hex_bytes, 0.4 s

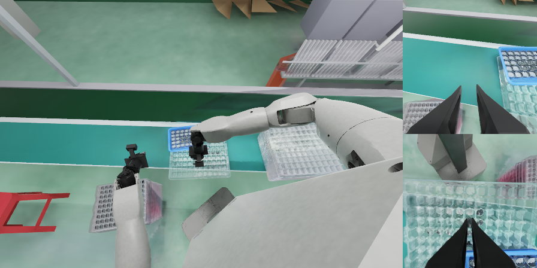R -19 820 238, 4 94 -34, -100 1 -8, 8. L -337 757 253, -10 65 76, 99 0 13, 29. Base. Head -38 63. Camera 900, -1 89 45, 100 1 0

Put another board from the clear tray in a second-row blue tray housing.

6329D55C47FC7D87A3FFF800800800800800800AA5800800800800800
